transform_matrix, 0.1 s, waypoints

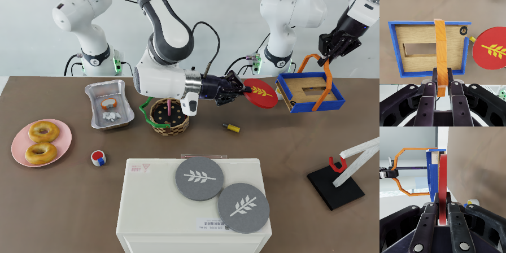R 428 169 220, -15 95 -28, 5 -27 -96, 11. L 395 388 313, 1 -21 -98, 18 -96 21, 16. Camera 1059 -40 887, -59 4 -80, 2 100 3
right matrix: 0.987 0.053 -0.155 0.428 0.164 -0.273 0.948 0.169 0.008 -0.960 -0.278 0.220; gripper: 0.011
left matrix: 0.984 0.179 0.010 0.395 0.177 -0.962 -0.208 0.388 -0.028 0.206 -0.978 0.313; gripper: 0.016

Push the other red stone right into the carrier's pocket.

right matrix: 0.985 0.060 -0.160 0.429 0.170 -0.275 0.946 0.169 0.013 -0.960 -0.281 0.221; gripper: 0.000
left matrix: 0.984 0.176 0.007 0.396 0.173 -0.954 -0.245 0.384 -0.036 0.243 -0.969 0.314; gripper: 0.000
